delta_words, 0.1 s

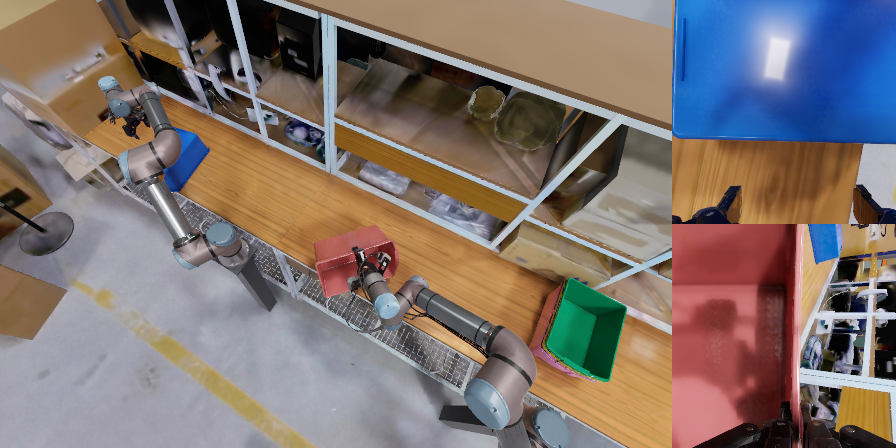R 79 1193 536, -30 41 86, -16 -91 38, 9. L -1022 1286 1259, 0 100 0, -34 0 -94, 88. Camera 1479, 0 88 48, 100 0 0

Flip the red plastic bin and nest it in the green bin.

R right 13 up 13 away 8 tipnear 6 ccw 3 tipright 2 close 9 L right 0 tipaway 0
